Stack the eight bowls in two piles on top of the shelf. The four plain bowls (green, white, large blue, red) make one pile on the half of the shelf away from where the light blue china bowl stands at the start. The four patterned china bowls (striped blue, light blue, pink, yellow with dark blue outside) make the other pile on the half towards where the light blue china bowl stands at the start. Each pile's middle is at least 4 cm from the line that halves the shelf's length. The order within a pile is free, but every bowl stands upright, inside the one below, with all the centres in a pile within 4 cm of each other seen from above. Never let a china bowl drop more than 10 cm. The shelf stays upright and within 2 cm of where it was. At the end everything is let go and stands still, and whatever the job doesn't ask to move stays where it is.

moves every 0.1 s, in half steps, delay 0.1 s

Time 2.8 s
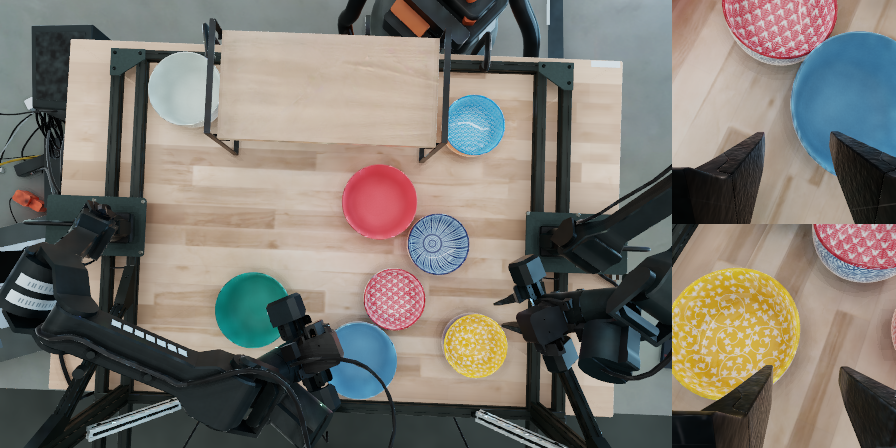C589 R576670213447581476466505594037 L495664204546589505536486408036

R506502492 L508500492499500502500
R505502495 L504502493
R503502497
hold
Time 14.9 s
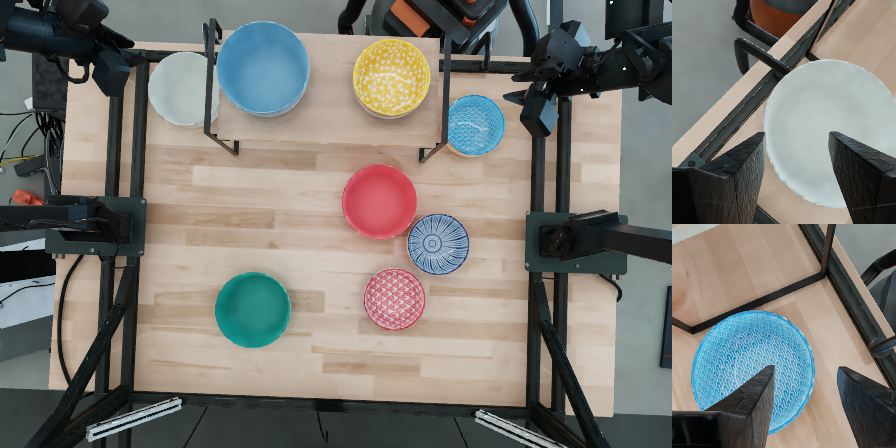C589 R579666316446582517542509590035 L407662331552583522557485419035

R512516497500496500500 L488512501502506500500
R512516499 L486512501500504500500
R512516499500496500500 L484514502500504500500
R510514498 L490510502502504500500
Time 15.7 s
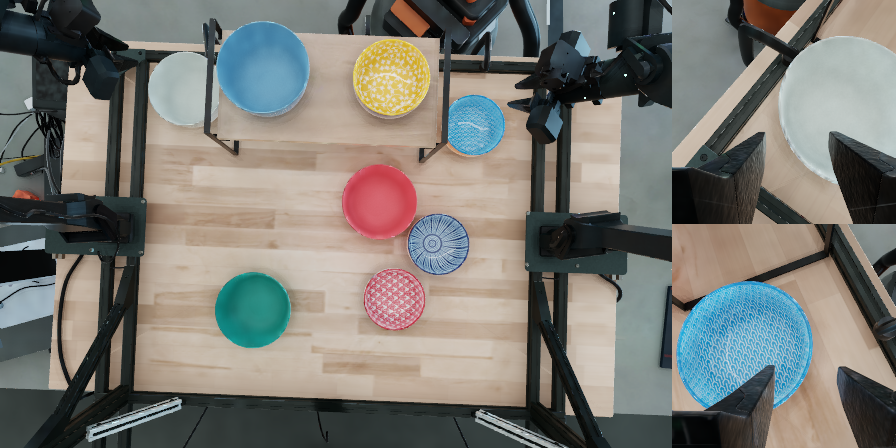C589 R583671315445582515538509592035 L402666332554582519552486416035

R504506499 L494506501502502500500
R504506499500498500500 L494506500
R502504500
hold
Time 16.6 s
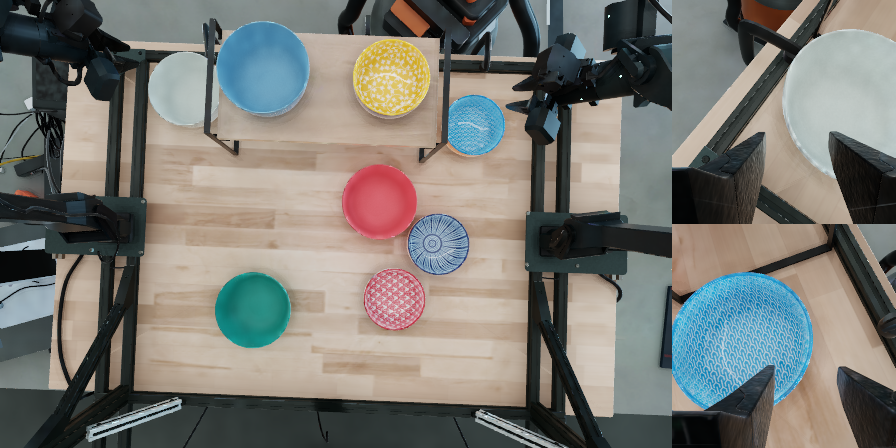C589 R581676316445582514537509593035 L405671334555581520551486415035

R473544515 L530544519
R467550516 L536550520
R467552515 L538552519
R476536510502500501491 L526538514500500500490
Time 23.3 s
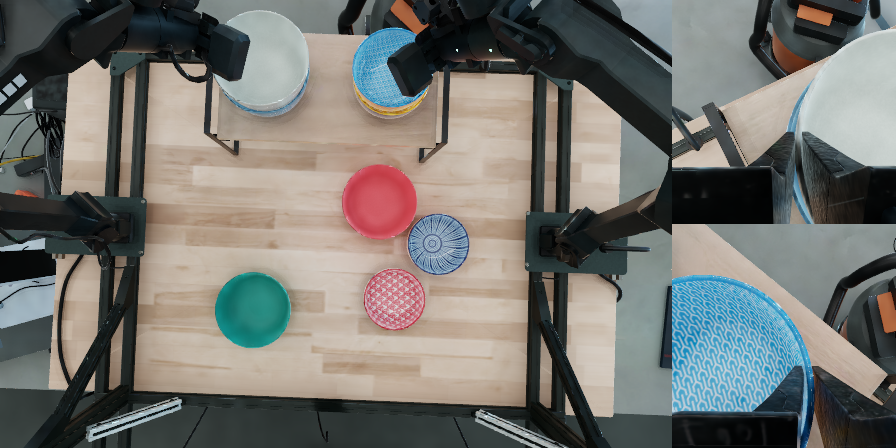C589 R532645325462584537576506564005 L454642327537584539584487448003

R500512500500500500516 L498510500501500498517
R500504500500500500516 L498504500502500500517
R500500500500500500513 L500500500500500500513
hold
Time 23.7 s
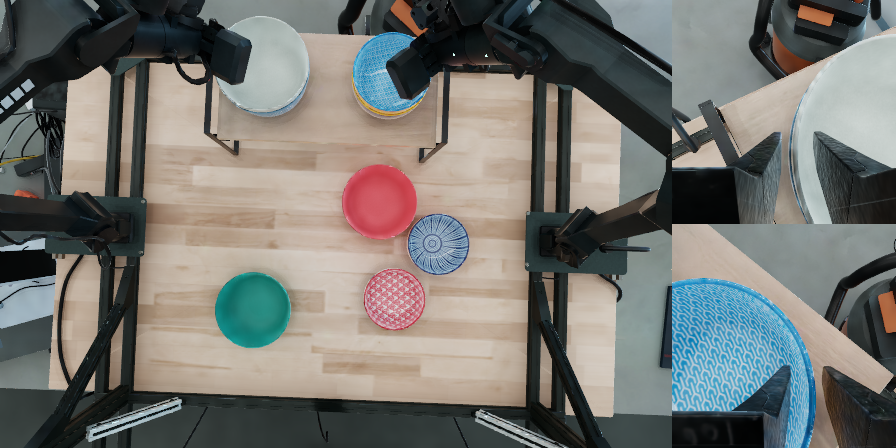C589 R532646325461584538576506564019 L454643327538584540584486448019

hold
hold
hold
R500484498 L500486500
R502466500500500498500 L500472498
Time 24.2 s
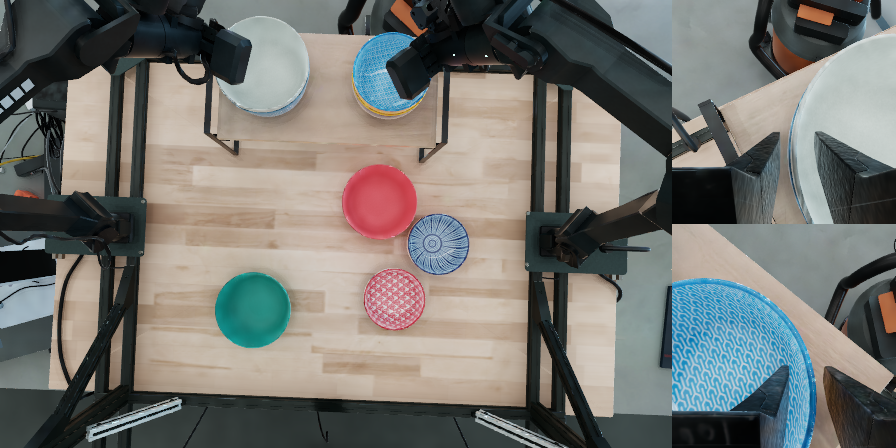C589 R532646325461584538576506564019 L454643327538584540584486448019

R505444478498496499516 L499446486500500500517
R508430457498494499516 L496430474500500500517
R507448438500488500510 L497444455500508500510
R507472430502484500500 L496466441500514500500
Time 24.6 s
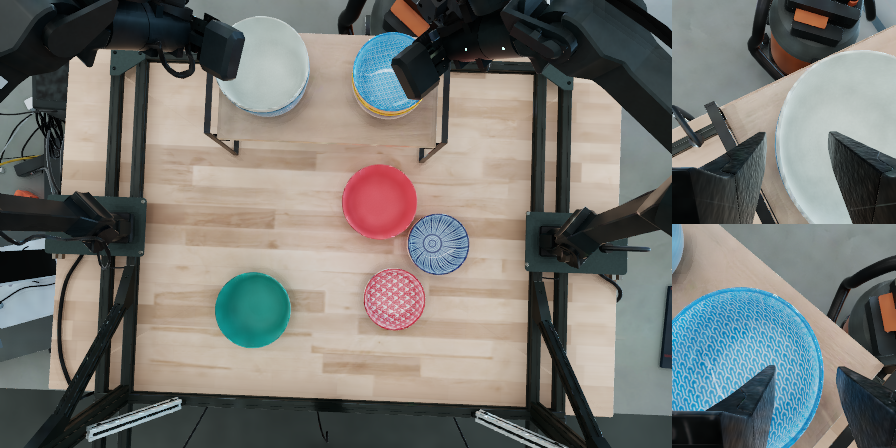C589 R533635320461585536574506567034 L453633323538584539584486447035

R506488433502484500500 L497478439500516500500
R508496432502482500500 L497488437500516500500
R509502430502480500500 L497496437500518500500
R507506430502478500500 L497500439500518500500
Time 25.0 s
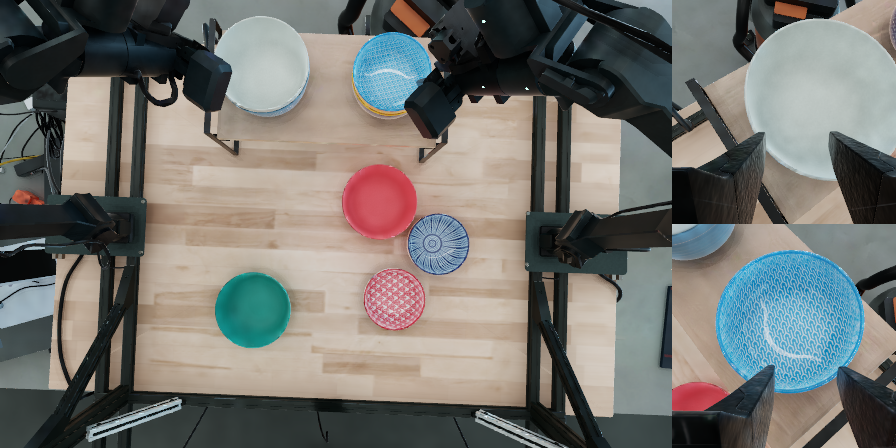C589 R534632304456584531564505576035 L453628310543584534577486438035

R507512430504476499500 L497504439500520498500
R507516430504476501500 L497510437500522500500
R508520432502476500500 L495514439500522500500
R506524433502476500500 L498518441502522500500
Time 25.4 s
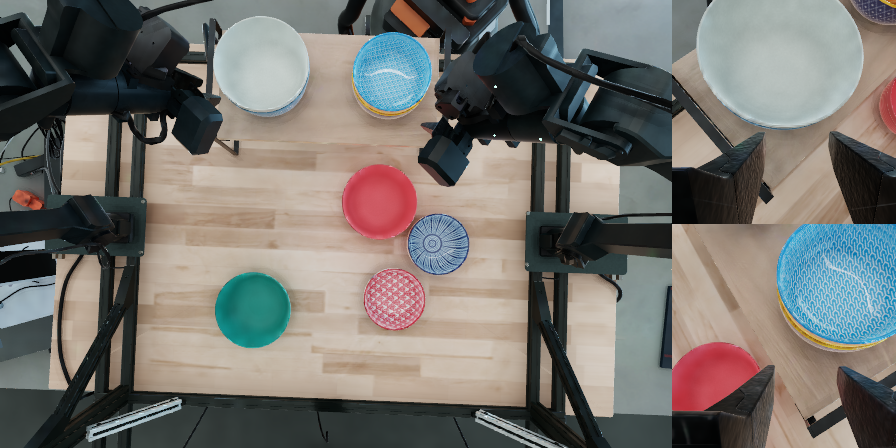C589 R535634290451583525551504586035 L452630297547584527567486427035

R506528433504474499500 L497520439501522498500
R506530435504474499500 L498522441500524500500
R507532436502474500500 L496524443500522500500
R507534436502472501500 L497528445500524500500
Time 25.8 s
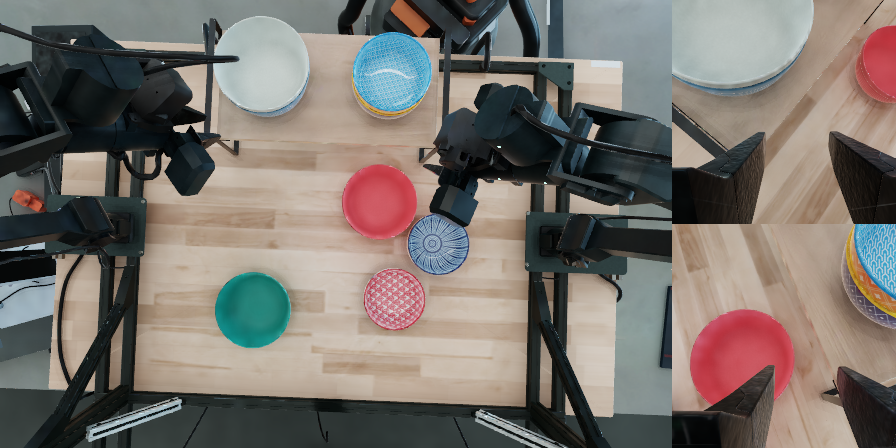C589 R537639278448583519537502593035 L452634287551583521556486419035

R507536436504472501500 L498530443500524498500
R507536436504472499500 L497532445502524500500
R507538436502472500500 L499532445502524500500
R507536438504472499500 L497532447500524500500
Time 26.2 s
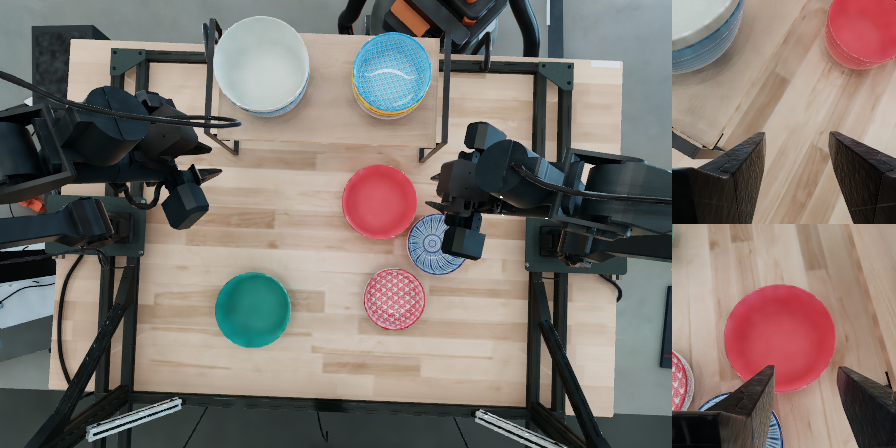C589 R538646265444583510518500598035 L452640276555583512542486410035

R507538436504472499500 L497532445500524498500
R509536436504472499500 L496534443500526498500
R507536436504472501500 L497532447502524500500
R507532436504474501500 L497534447500524500500
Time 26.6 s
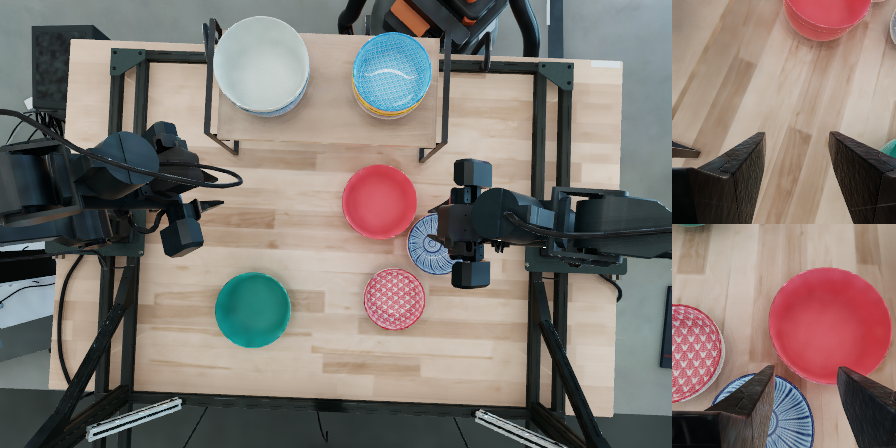C589 R539653252443582501498498600035 L451646266556582503526486404035

R508534434502474500500 L499532445500524498500
R509532436502476500500 L497532447500522498500
R509532436502476500500 L497530445502522500500
R506530435504476501500 L497534445502520500500
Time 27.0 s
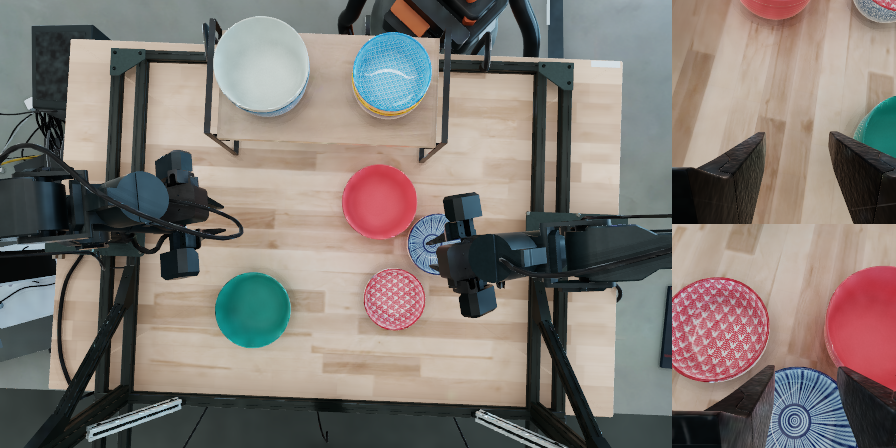C589 R541660238444582491478496597035 L451654254556582492507486401035

R507530436504476501500 L497532447500520500500
R509530436502478500500 L497530447500518500500
R509532436502480500500 L497530445500518500500
R508528440502482500500 L496530450500516500500
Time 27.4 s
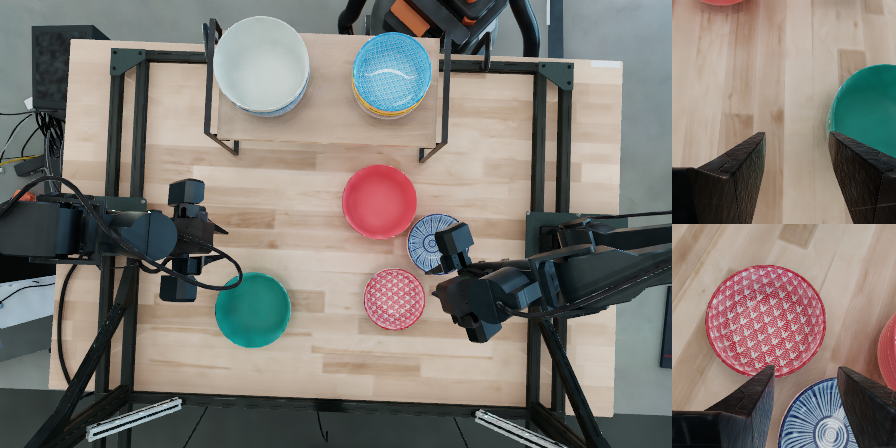C589 R543666224446582483462494592035 L451660243555582485493487401035

R503518462502490500500 L499518469500510498500
R503514470502492500500 L498516476500508500500
R503514470502492500500 L500514475500506500500
R505514470500492500500 L498514476500506500500
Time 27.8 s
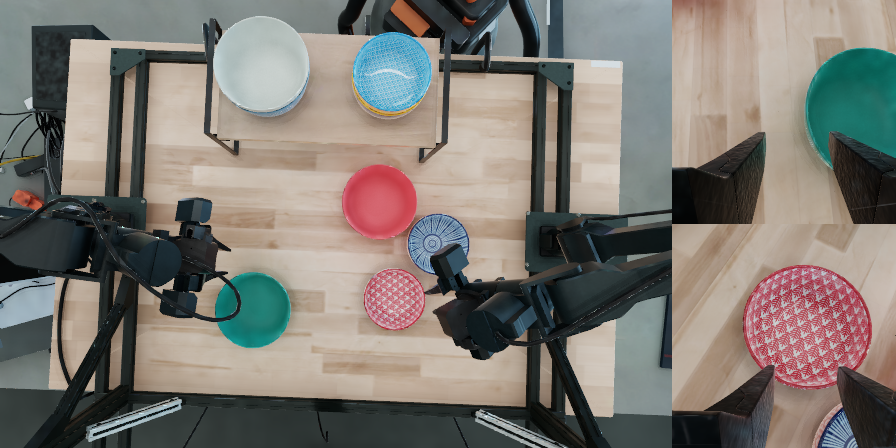C589 R544669217447583480455493589035 L451663237554582481487486402035

R504514476 L498514482
R501512481502496500500 L499510486500504500500
R500508485 L500508485
R501506487500496500500 L500506490500504500500
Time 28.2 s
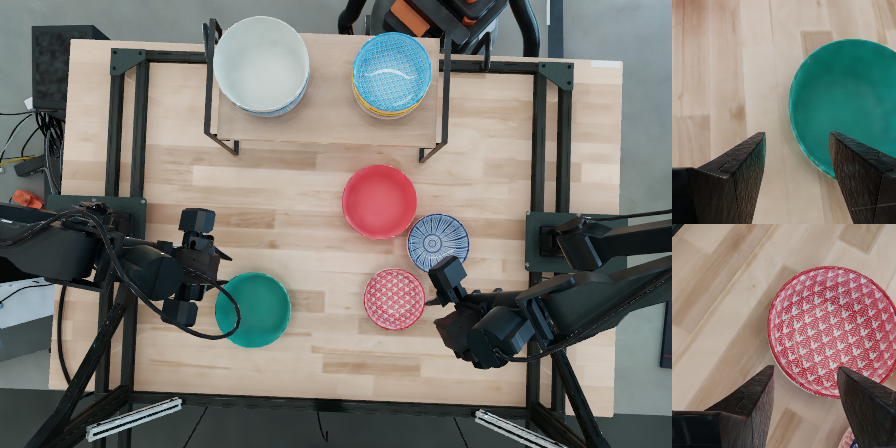C589 R544671213448583479453492588035 L450665234554582480484486402035

R502506491 L500506490
R502506491 L500504492
R502506491500498500500 L500504492500502500500
R502504491 L500504494
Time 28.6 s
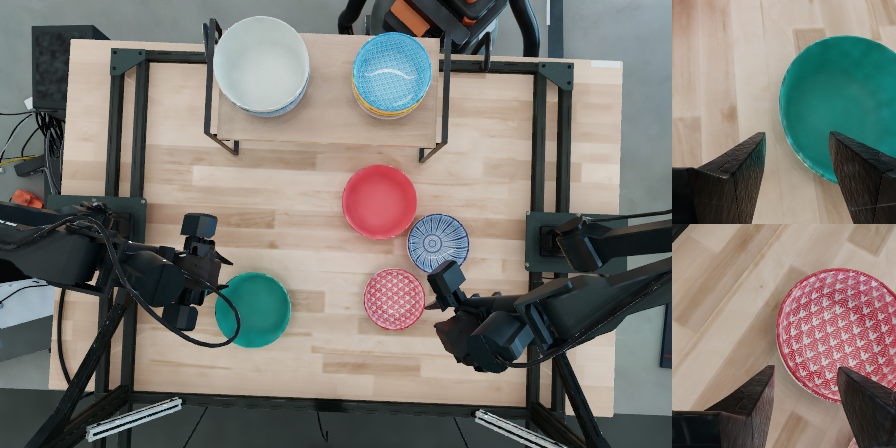C589 R544672211448583478452492587035 L450666232554582479483486402035

R500506494 L499506494
R499504496 L497504497
hold
hold
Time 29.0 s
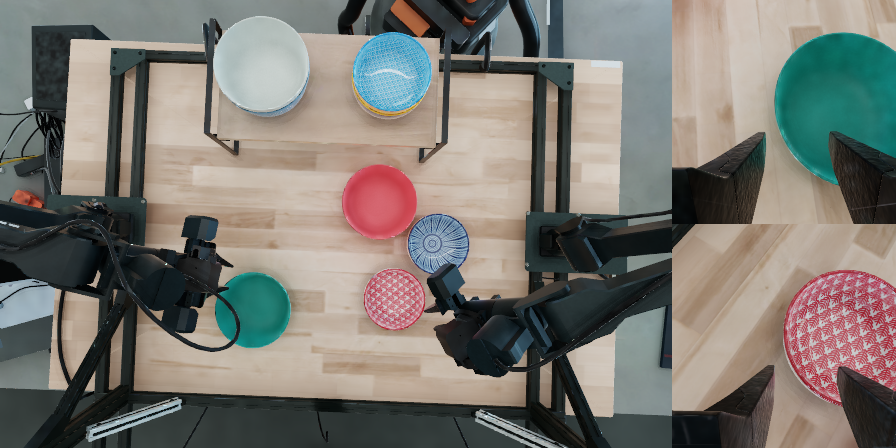C589 R545672210448582478451492587035 L450667231553582479482487403035

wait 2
R487524489 L519524501
R473544476 L538546505
R476542477 L534544504
R474542480500498502500 L532544496
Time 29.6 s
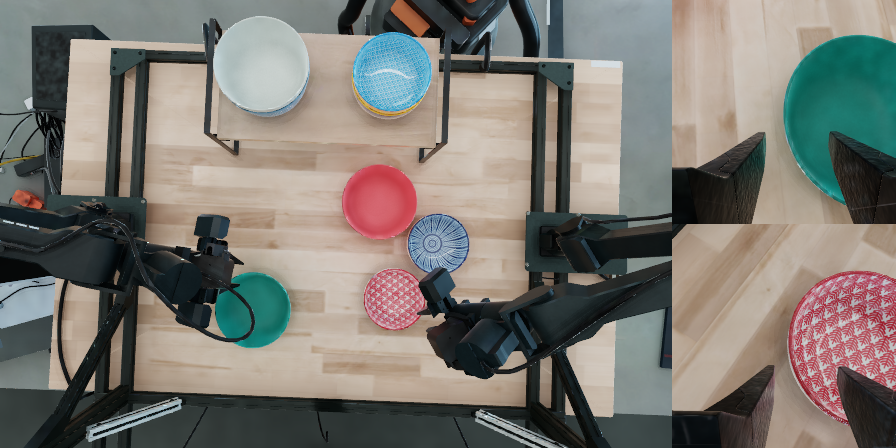C589 R541679207448583478451492587035 L456673232554582479483487402035

R468552481 L537554493500502500500
R468550481 L537552493
R476534487500500500491 L525536494501502498490
R484524492500500500491 L517526494500500500490
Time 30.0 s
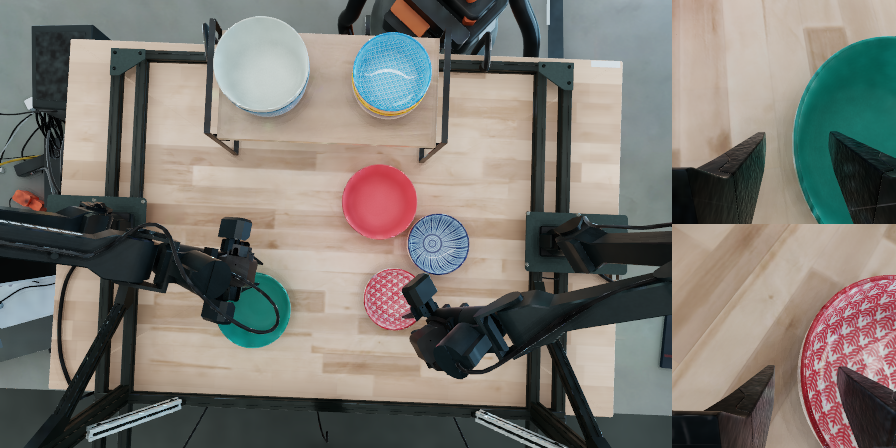C589 R536687204448582478451492587033 L461682231554582479482487403033

R490512494500500500468 L510516498500500500468
R496504499500500500473 L504506499500500500473
R498498500500500500485 L500500500500500500486
L498500500
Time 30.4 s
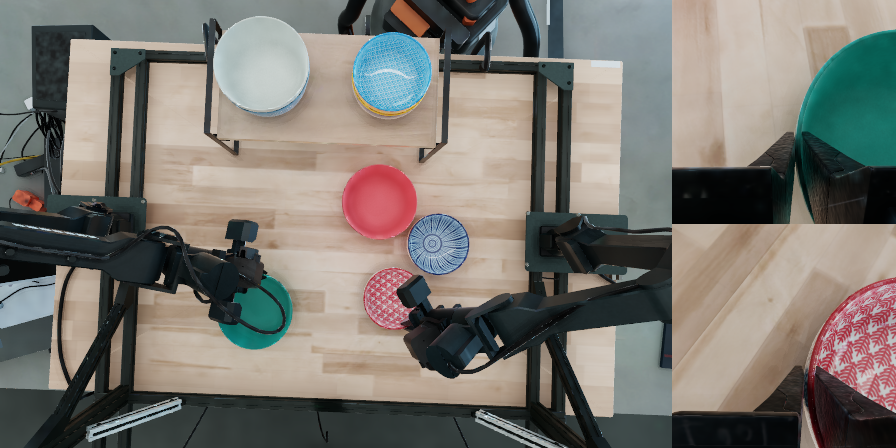C589 R535689203448583478451492587005 L463684230554581479482487403003

hold
hold
R498482500 L499484504500496500497
R496462501500502502496 L498468507500494500497
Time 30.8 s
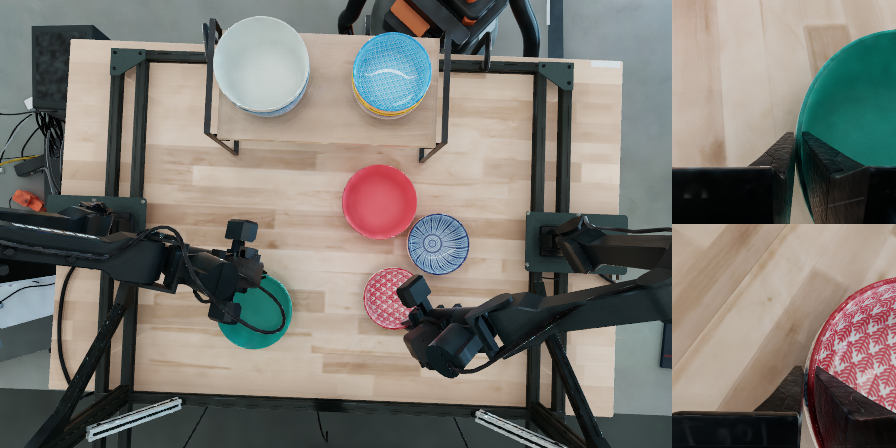C589 R535689203449583478451492587005 L463684230554582479482487403003

R494436516500506500496 L496442526500488500497
R491418529498510500496 L494426543500482500497
R488410550500512500496 L491418562500476500497
R485412564500512500496 L490418575500472500497
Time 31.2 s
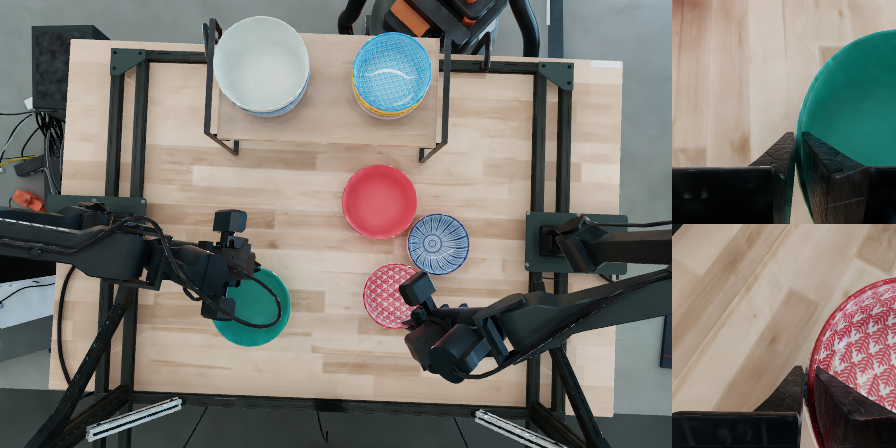C589 R533674208447583481456492589005 L461670238556582486493487401003

R482418577500514500496 L490420583498470500497
R483422581500514500496 L488424585498468500497
R484428584500514500496 L486426586500464500497
R483430589500516500496 L486426584500464502497
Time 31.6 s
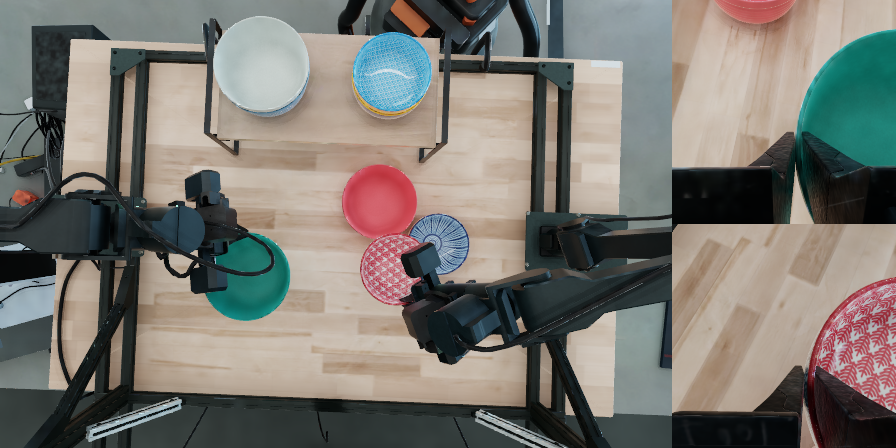C589 R529661222446583486464492593005 L459657252557582496513487402003

R481432589502516500496 L486426586500462500497
R483430589500516500496 L485428588498462500497
R487432588500516500496 L486430584498462500497
R486432586500516500496 L485430580499460502497
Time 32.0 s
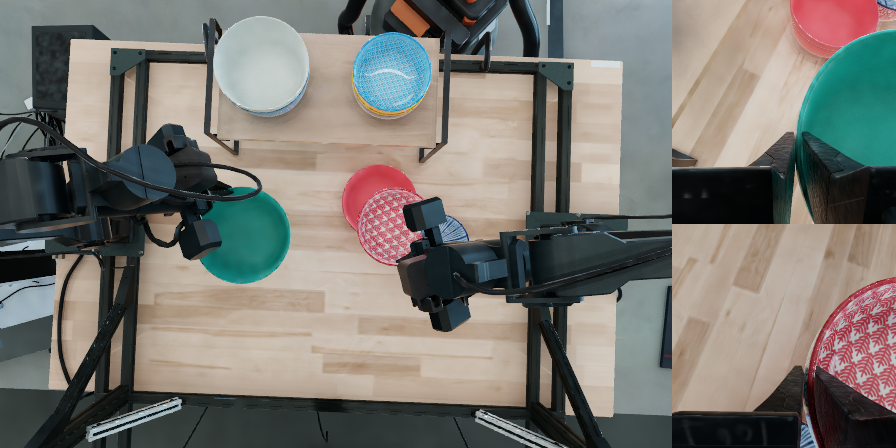C589 R525645242445583492476493597005 L456640271555582513541486410003

R489432587502516500496 L487430580500460502497
R489432589500516500496 L487432580500460500497
R490448575500514500496 L489444573500466500497
R494464557500510500496 L492452566500470500497
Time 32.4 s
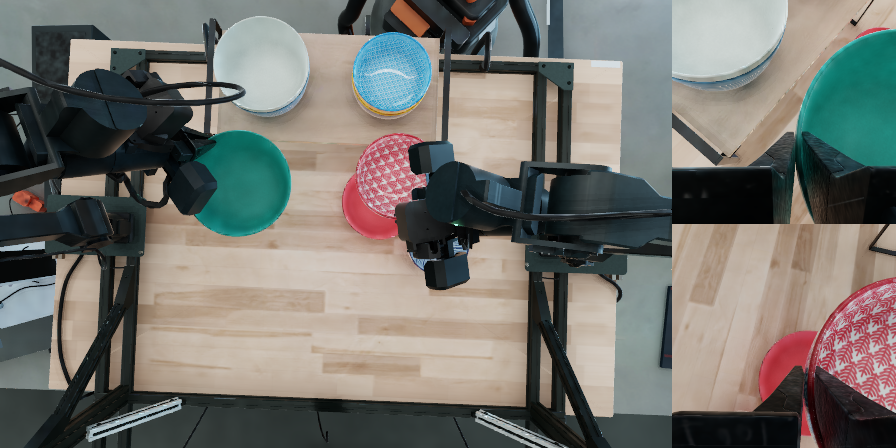C589 R523633260445584499487492599005 L453627286550583527564486424003

R497476536 L494470549500480500497
R497478544500506500496 L496474550500480500497
R496476549500508500496 L497480552498480500497
R496478550500508500496 L496480550498480500497
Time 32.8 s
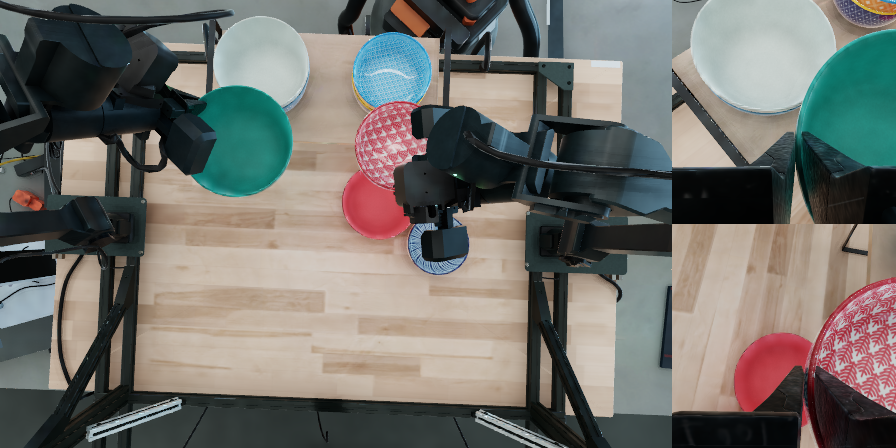C589 R522629269446584502492493599005 L452622297545583534574487435003

R498482540 L498484542500484500497
R497490521 L500492523500490500497
R499494519500504500496 L499496519500492500497
R499494519 L499496521500492500497
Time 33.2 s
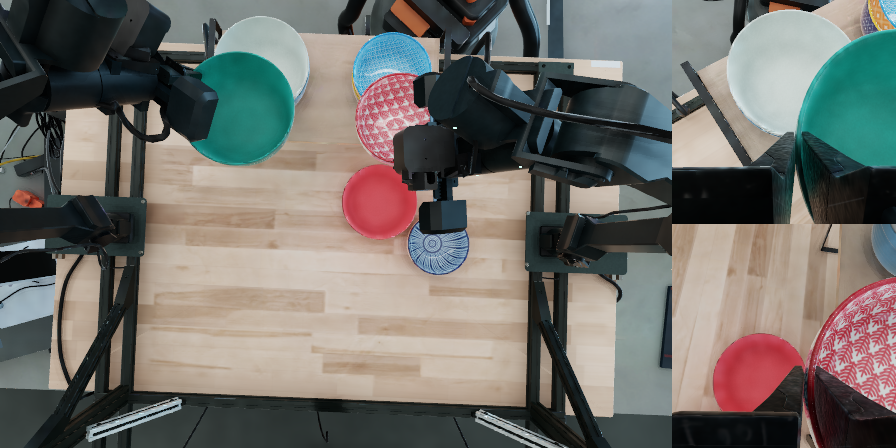C589 R521627274446584502493493600005 L452620302542583537579487441003

R497494521 L499496521500492500497
R498496517500502500496 L500496516
R497496513 L500498515500496500497
R499496511 L499498513
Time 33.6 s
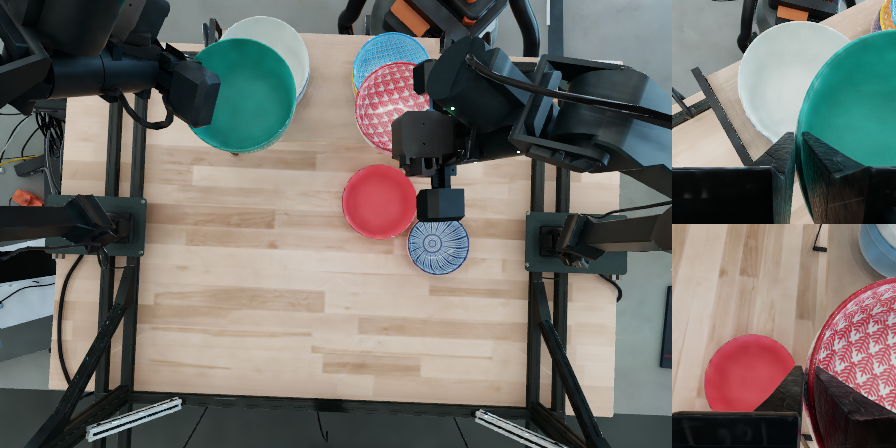C589 R521626278446584503495493600005 L452619306540583539582487444003

R498496509502502501496 L500500510500496500497
R500496510 L500498510
R500498508 L499498511500496500497
R500496508 L498498509
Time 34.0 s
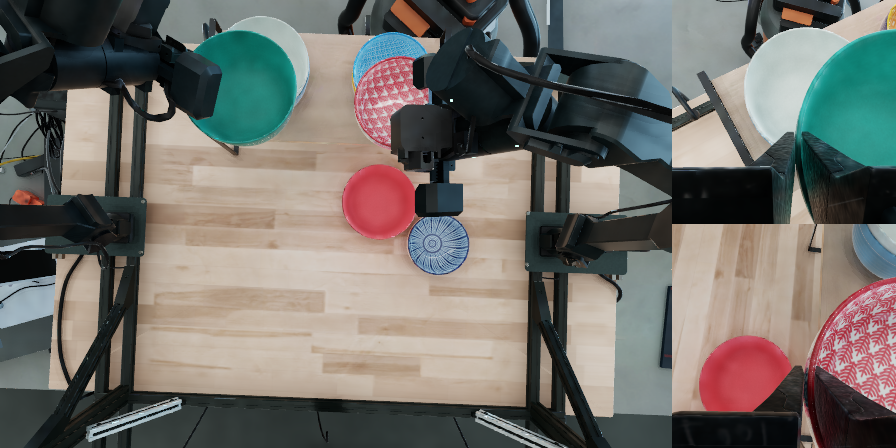C589 R520626280446584504496492600005 L452619308539583540583487446003

R499498504
hold
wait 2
R499502529500504498496 L501508529500492500497
R496506557500506498496 L504516557500484500497
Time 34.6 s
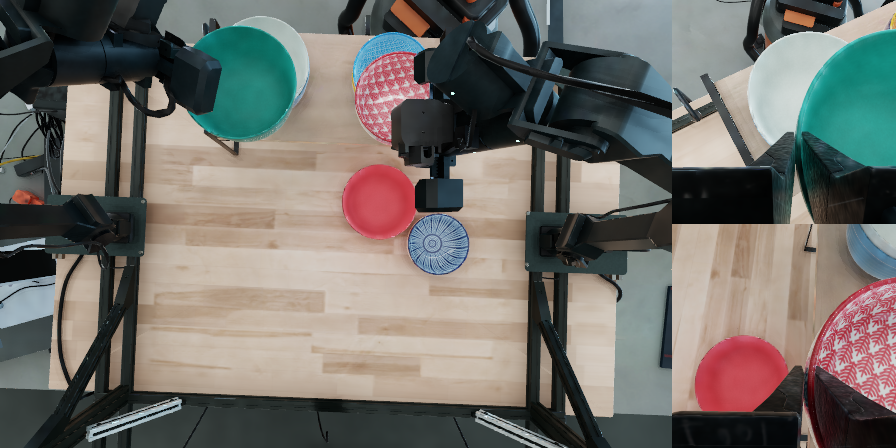C589 R520626281446584505497492600005 L452619309538583540584487447003

R496510573500506500496 L504518573500478500497
R493526564502506500496 L504538557500480500497
R492538551501506498496 L499556539500482500497
R493544545 L499566529500484500497
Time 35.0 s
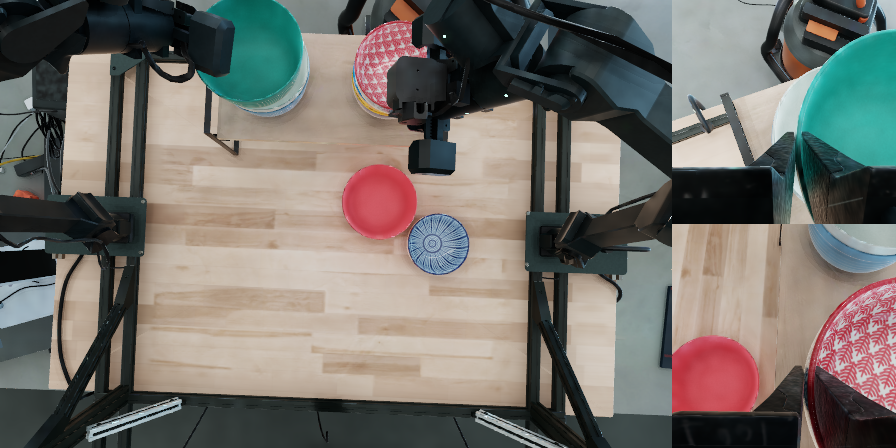C589 R519631295447585507501492600005 L452627321532583545591487460003

R497544530 L500556516500492498497
R500546515 L502554508
R499538502 L501540504
R500524502 L500528502
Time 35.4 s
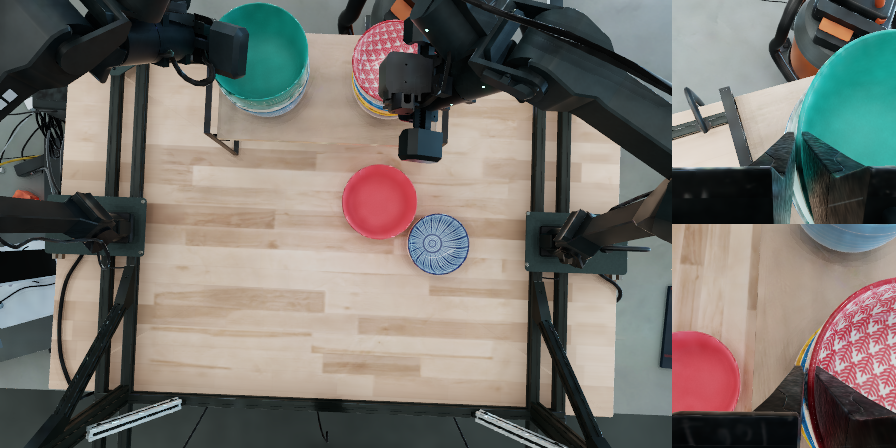C589 R519640299448585507502493600005 L453638324530583546592486464003

R500512500500502500516 L498512500502500500517
R500502500500502502516 L498504500500500500517
R500500500500500500513 L498500500500500500513
hold
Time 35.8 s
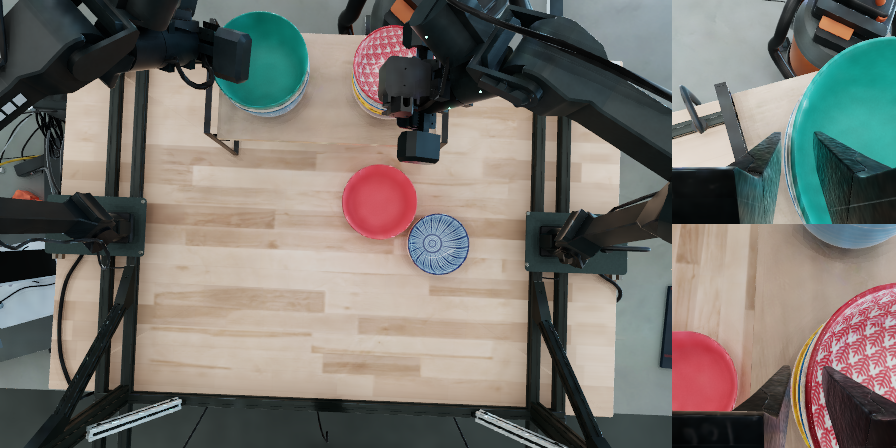C589 R519640299447584508502492600019 L452640324531583546592486464019

hold
hold
hold
R500484500 L500498500
R500468500 L500496500
